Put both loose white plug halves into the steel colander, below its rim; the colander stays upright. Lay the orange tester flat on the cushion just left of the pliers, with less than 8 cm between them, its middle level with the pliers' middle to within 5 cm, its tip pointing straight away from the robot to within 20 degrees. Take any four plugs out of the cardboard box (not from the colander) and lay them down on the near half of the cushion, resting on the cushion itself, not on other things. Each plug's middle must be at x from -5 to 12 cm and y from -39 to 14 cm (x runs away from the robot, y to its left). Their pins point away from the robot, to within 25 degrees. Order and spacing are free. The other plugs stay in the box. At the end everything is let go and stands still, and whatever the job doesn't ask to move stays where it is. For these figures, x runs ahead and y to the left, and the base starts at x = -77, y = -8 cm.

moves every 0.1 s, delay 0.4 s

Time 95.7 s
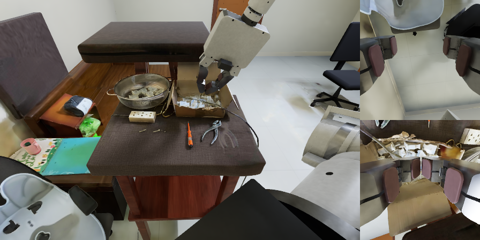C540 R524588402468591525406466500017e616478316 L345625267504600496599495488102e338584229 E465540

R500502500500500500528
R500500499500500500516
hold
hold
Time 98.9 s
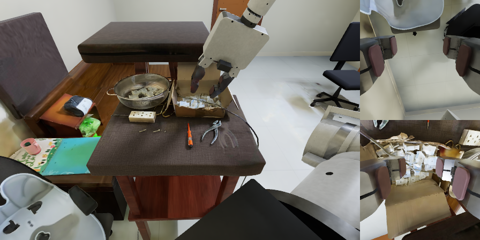C540 R524589402467591525406466500072e616478316 L345625267504600496599495488102e338584229 E465540

hold
hold
hold
hold
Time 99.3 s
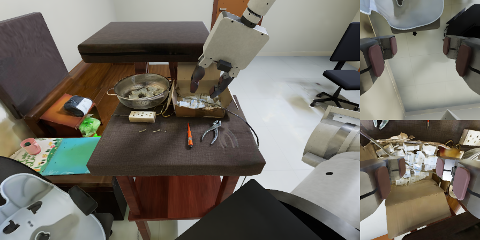C540 R524589402467591525406466500073e616478316 L345625267504600496599495488102e338584229 E465540

hold
hold
hold
hold
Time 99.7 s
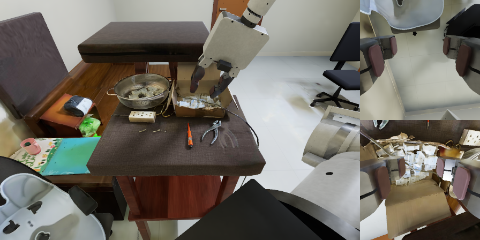C540 R524589402467591525406466500071e616478316 L345625267504600496599495488102e338584229 E465540

hold
hold
hold
hold
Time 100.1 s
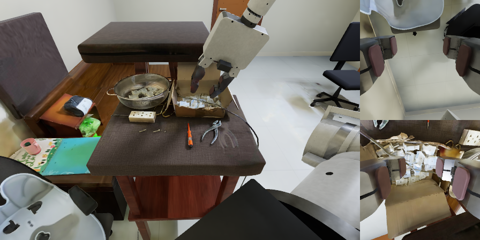C540 R524589402467591525406466500072e616478316 L345625267504600496599495488102e338584229 E465540

hold
hold
hold
hold
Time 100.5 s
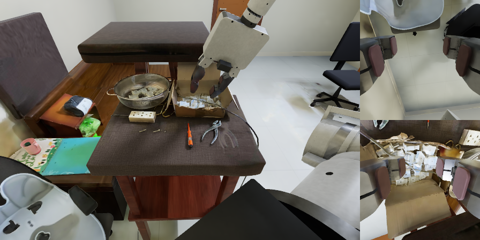C540 R524589402467591525406466500074e616478316 L345625267504600496599495488102e338584229 E465540

hold
hold
hold
hold
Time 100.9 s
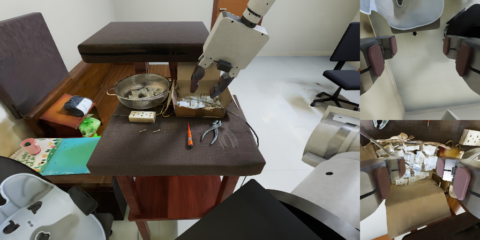C540 R524589402467591525406466500071e616478316 L345625267504600496599495488102e338584229 E465540

hold
hold
hold
hold
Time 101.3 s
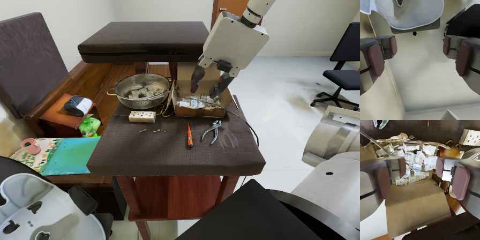C540 R524589402467591525406466500072e616478316 L345625267504600496599495488102e338584229 E465540

hold
hold
hold
hold
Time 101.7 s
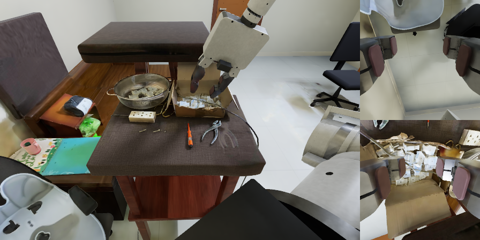C540 R524589402467591525406466500074e616478316 L345625267504600496599495488102e338584229 E465540

hold
hold
hold
hold
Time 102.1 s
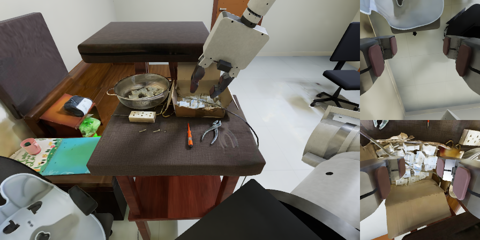C540 R524589402467591525406466500073e616478316 L345625267504600496599495488102e338584229 E465540

hold
hold
hold
hold
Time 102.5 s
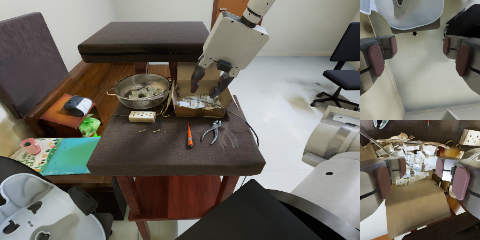C540 R524589402467591525406466500073e616478316 L345625267504600496599495488102e338584229 E465540

hold
hold
hold
hold
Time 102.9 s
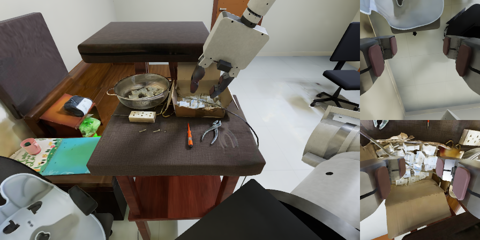C540 R524589402467591525406466500074e616478316 L345625267504600496599495488102e338584229 E465540

hold
hold
hold
hold
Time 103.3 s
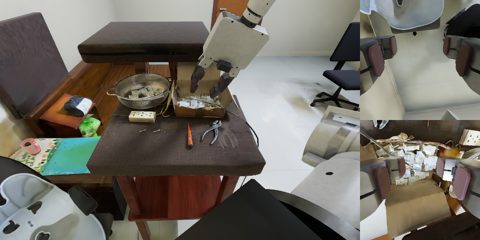C540 R524589402467591525406466500071e616478316 L345625267504600496599495488102e338584229 E465540

hold
hold
hold
hold
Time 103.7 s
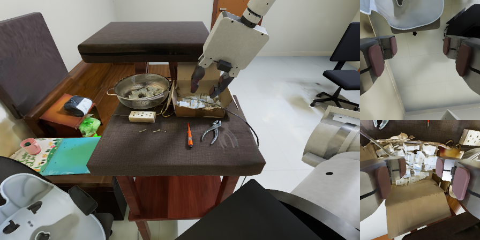C540 R524589402467591525406466500072e616478316 L345625267504600496599495488102e338584229 E465540

hold
hold
hold
hold
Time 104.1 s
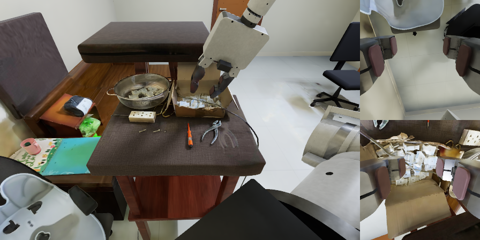C540 R524589402467591525406466500073e616478316 L345625267504600496599495488102e338584229 E465540

hold
hold
hold
hold
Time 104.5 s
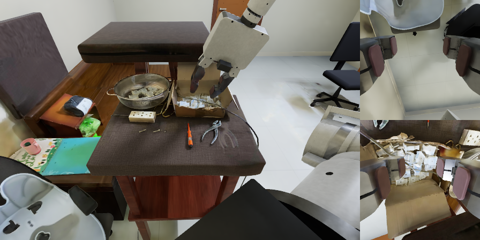C540 R524589402467591525406466500071e616478316 L345625267504600496599495488102e338584229 E465540

hold
hold
hold
hold
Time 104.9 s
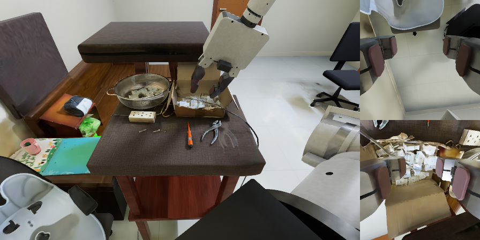C540 R524589402467591525406466500072e616478316 L345625267504600496599495488102e338584229 E465540

hold
hold
hold
hold
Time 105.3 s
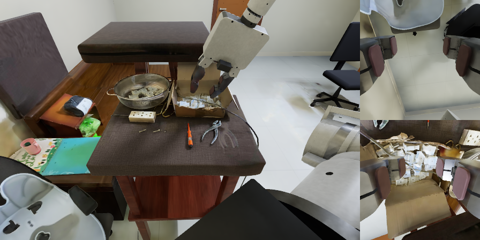C540 R524589402467591525406466500074e616478316 L345625267504600496599495488102e338584229 E465540

hold
hold
hold
hold
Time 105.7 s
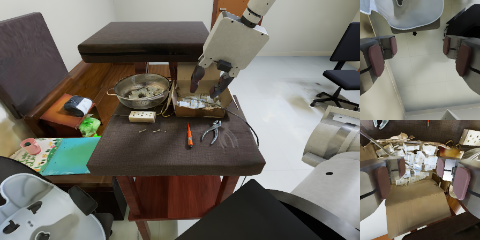C540 R524589402467591525406466500071e616478316 L345625267504600496599495488102e338584229 E465540

hold
hold
hold
hold
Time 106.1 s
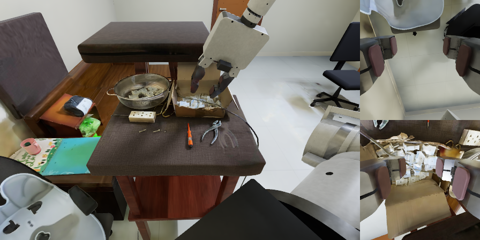C540 R524589402467591525406466500073e616478316 L345625267504600496599495488102e338584229 E465540

hold
hold
hold
hold
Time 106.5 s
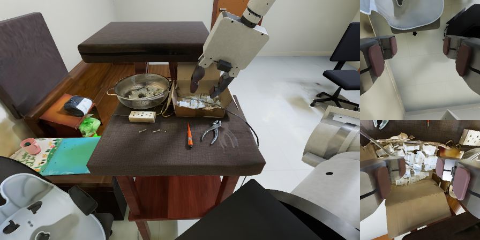C540 R524589402467591525406466500074e616478316 L345625267504600496599495488102e338584229 E465540

hold
hold
hold
hold
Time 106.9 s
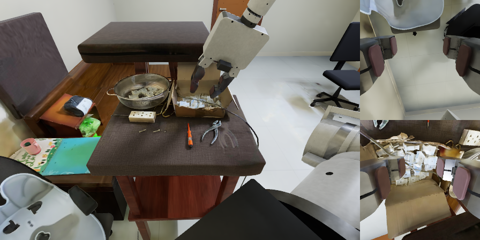C540 R524589402467591525406466500073e616478316 L345625267504600496599495488102e338584229 E465540

hold
hold
hold
hold
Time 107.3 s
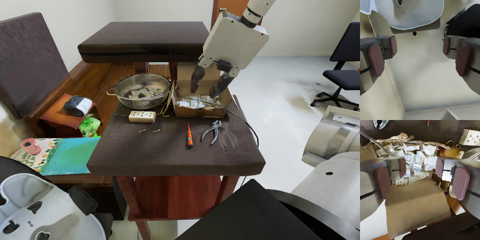C540 R524589402467591525406466500073e616478316 L345625267504600496599495488102e338584229 E465540

hold
hold
hold
hold
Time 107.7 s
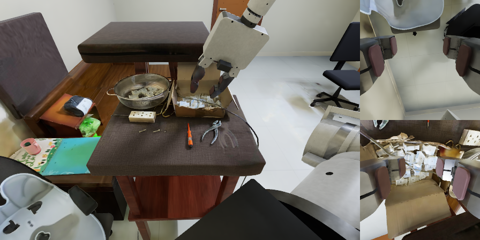C540 R524589402467591525406466500074e616478316 L345625267504600496599495488102e338584229 E465540

hold
hold
hold
hold
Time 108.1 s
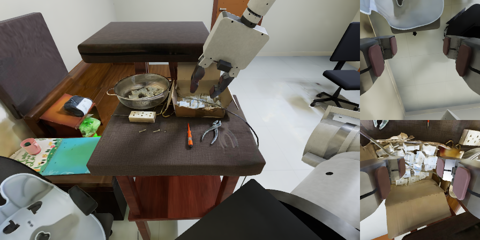C540 R524589402467591525406466500071e616478316 L345625267504600496599495488102e338584229 E465540

hold
hold
hold
hold
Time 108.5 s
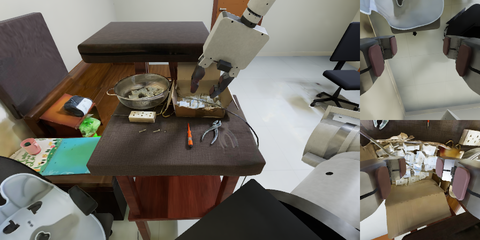C540 R524589402467591525406466500072e616478316 L345625267504600496599495488102e338584229 E465540

hold
hold
hold
hold
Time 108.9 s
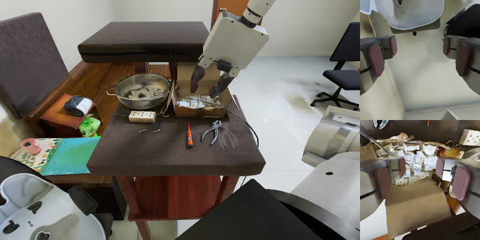C540 R524589402467591525406466500074e616478316 L345625267504600496599495488102e338584229 E465540

hold
hold
hold
hold
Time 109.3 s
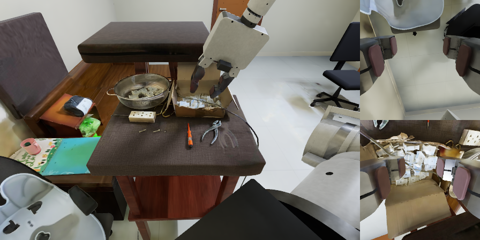C540 R524589402467591525406466500071e616478316 L345625267504600496599495488102e338584229 E465540

hold
hold
hold
hold
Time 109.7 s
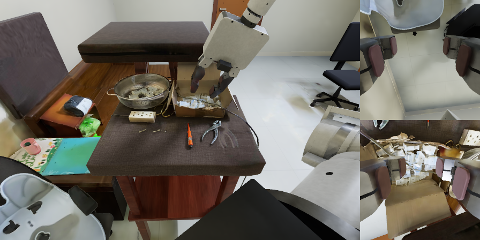C540 R524589402467591525406466500072e616478316 L345625267504600496599495488102e338584229 E465540

hold
hold
hold
hold
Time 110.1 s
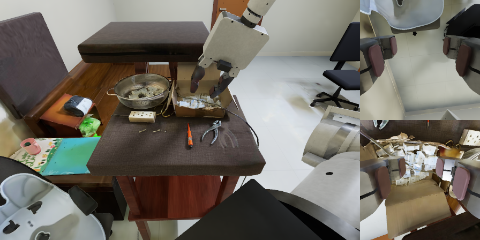C540 R524589402467591525406466500074e616478316 L345625267504600496599495488102e338584229 E465540

hold
hold
hold
hold
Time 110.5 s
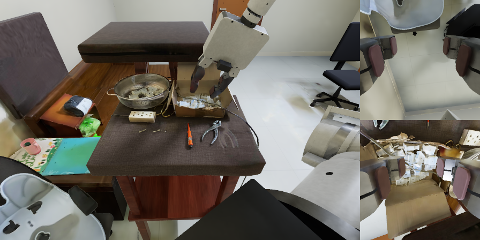C540 R524589402467591525406466500071e616478316 L345625267504600496599495488102e338584229 E465540

hold
hold
hold
hold
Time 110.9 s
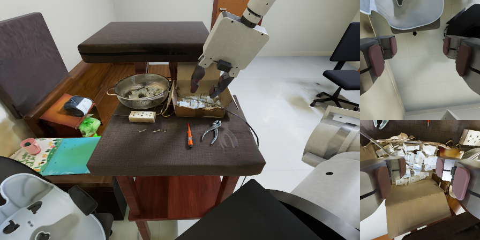C540 R524589402467591525406466500072e616478316 L345625267504600496599495488102e338584229 E465540

R500491494500496498500
R501483488501492496500
R490493483504478491500
R480506477506466487500
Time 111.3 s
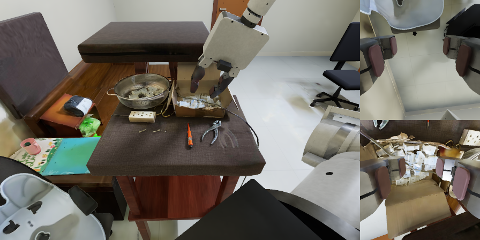C540 R524589402467591525406466500074e616478317 L345625267504600496599495488102e338584229 E465540

R477511486506463486494
R477511497505462486494
R479510509503462487496
R481509519502462488494
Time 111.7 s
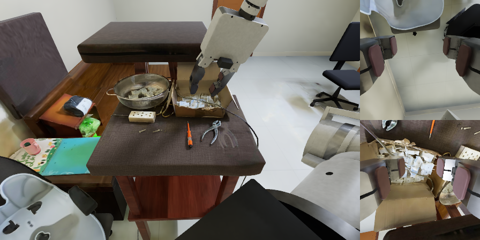C540 R522584394472594520408480467072e615475322 L349622265504600496599495490102e342581226 E465540

R481509526501462489500e456514540
R482510531501462490500e452518538
R485512527500470492500
R487514519499477494505
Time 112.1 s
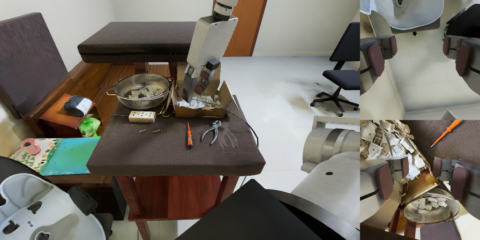C540 R514588397482598513442500419058e600477337 L349622265504600496599495490102e342581226 E465540

R491516510499488497500
R495518504
R499510501
R501502500
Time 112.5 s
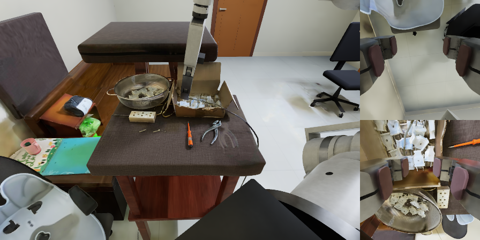C540 R506595409490599508487506401058e583487349 L345625267504600496599495488102e338584229 E465540

hold
hold
hold
hold
